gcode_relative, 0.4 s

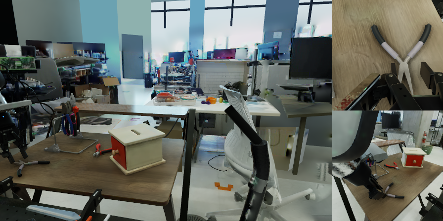R 488 275 27, -14 -55 -82, -97 23 1, 41. Camera -56 -398 373, 94 25 -25, 26 -97 0

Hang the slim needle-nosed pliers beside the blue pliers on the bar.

G91 G1 X-0.5 Y-1.4 Z-4.2 A0.0 B0.0 C0.0 S40.3
